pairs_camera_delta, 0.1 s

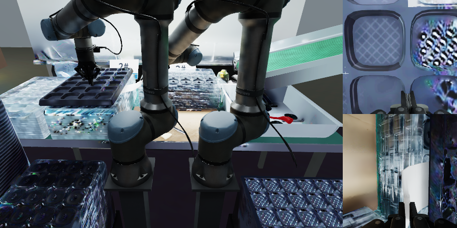R -143 -180 1054, -69 64 35, -73 -60 -32, 9. L -402 -156 1025, 1 88 48, 100 1 -2, 4. Camera 560, 0 -88 -48

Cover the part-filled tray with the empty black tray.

R: position x=+0 y=+0 z=+0 rotation rx=+0.0 ry=+0.0 rz=-0.1 grip=-8 | L: position x=+5 y=+1 z=-2 rotation rx=+0.1 ry=-0.2 rz=+0.1 grip=-4
